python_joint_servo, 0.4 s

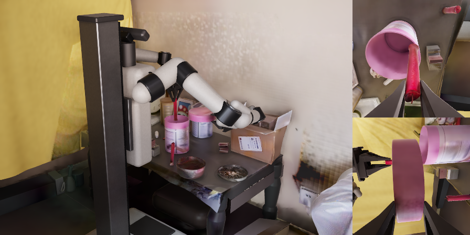R joints -21 56 -26 -93 106 69 -35, 408 -124 258, 8 99 -13, -1 -13 -99, 32. L joints -66 50 -65 -123 -7 63 -78, 408 117 303, 1 0 -100, -100 -1 -1, 17. Camera -1063 -1122 905, 72 60 -34, 64 -77 0
right.servo_j([-0.364, 0.978, -0.454, -1.618, 1.856, 1.196, -0.613])
right.gripper.move(0.032)
left.servo_j([-1.150, 0.876, -1.143, -2.155, -0.130, 1.099, -1.354])
left.gripper.move(0.017)

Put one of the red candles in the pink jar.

right.gripper.move(0.000)
left.servo_j([-1.156, 0.827, -1.118, -2.050, -0.156, 1.028, -1.388])
left.gripper.move(0.000)
